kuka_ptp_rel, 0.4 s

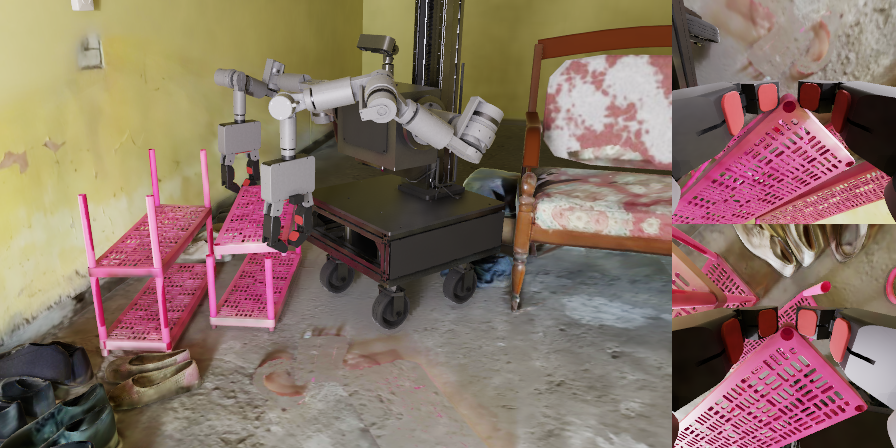R joints -10 7 30 -111 93 108 106, 288 -569 342, 3 -4 -100, -98 -20 -2, 3. L joints -35 106 50 -51 24 -76 36, 422 68 344, 2 -1 -100, 99 17 2, 3. Camera 1239 1547 1042, -52 -78 -34, -83 56 0

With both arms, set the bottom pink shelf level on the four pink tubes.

R: PTP_REL {A1 -0.12, A2 -4.85, A3 -0.84, A4 0.78, A5 0.95, A6 -1.07, A7 -3.78}
R: GRIP(0.0)
L: PTP_REL {A1 1.62, A2 2.22, A3 -2.19, A4 3.39, A5 1.70, A6 -0.43, A7 -0.55}
L: GRIP(0.0)
